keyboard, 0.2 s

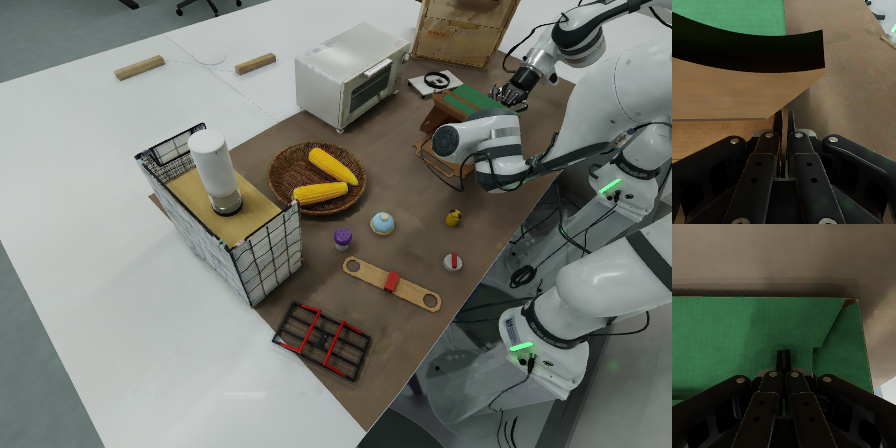R 563 634 890, -48 75 -46, 69 0 -73, 1. L 501 650 743, 66 54 52, 64 -5 -76, 4. Camera 716, 5 82 57, 100 -6 0

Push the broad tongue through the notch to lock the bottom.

R> x1 L> x4
